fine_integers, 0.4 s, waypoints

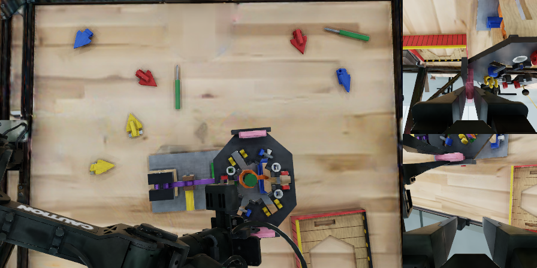R -216 -153 273, 5 41 -91, 4 -91 -41, 33. L -135 -71 217, 5 -71 -70, 100 7 0, 10. Camera 3 -4 870, 5 3 -100, 0 -100 -3
-21632,-15294,27343,-27167,-345,-824,3281,-13550,-7122,21711,16878,18056,-7004,998

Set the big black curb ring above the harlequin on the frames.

-21622,-15307,27339,-27178,-339,-839,3344,-13592,-7125,21235,16897,18054,-7003,0
